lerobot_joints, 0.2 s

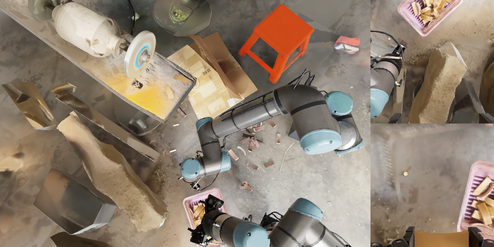R joints 127 -51 89 -129 -89 -18, 455 214 254, -2 2 -100, -82 57 3, 65. L joints 72 -125 112 -102 -83 -16, 376 360 677, 44 0 -90, 0 100 0, 87. Camera 410 376 1716, 11 -26 -96, -92 -40 0
{"right_j1.pos": 127.0, "right_j2.pos": -50.6, "right_j3.pos": 89.2, "right_j4.pos": -128.6, "right_j5.pos": -88.5, "right_j6.pos": -18.1, "right_grip.pos": 74, "left_j1.pos": 72.2, "left_j2.pos": -125.2, "left_j3.pos": 112.1, "left_j4.pos": -102.1, "left_j5.pos": -82.6, "left_j6.pos": -15.8, "left_grip.pos": 100}

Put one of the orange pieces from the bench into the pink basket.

{"right_j1.pos": 134.1, "right_j2.pos": -43.5, "right_j3.pos": 92.9, "right_j4.pos": -139.4, "right_j5.pos": -89.4, "right_j6.pos": -4.5, "right_grip.pos": 28, "left_j1.pos": 72.2, "left_j2.pos": -125.2, "left_j3.pos": 112.1, "left_j4.pos": -102.1, "left_j5.pos": -82.6, "left_j6.pos": -15.8, "left_grip.pos": 100}
